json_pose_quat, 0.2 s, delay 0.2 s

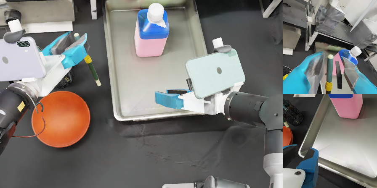R 248 -168 153, 52 43 -74, 25 -90 -36, 26. L 388 21 220, 78 -52 -35, -30 -79 53, 10. Camera 4 3 866, 34 -15 -93, -18 -98 9
{"right": {"position": [0.248, -0.168, 0.153], "rotation": [0.213, -0.930, -0.066, -0.294], "gripper": 0.026}, "left": {"position": [0.388, 0.021, 0.220], "rotation": [0.320, 0.822, 0.002, 0.472], "gripper": 0.010}}

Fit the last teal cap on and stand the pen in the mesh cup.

{"right": {"position": [0.247, -0.167, 0.152], "rotation": [0.213, -0.930, -0.066, -0.292]}, "left": {"position": [0.410, 0.072, 0.237], "rotation": [0.284, 0.789, 0.001, 0.545], "gripper": 0.000}}
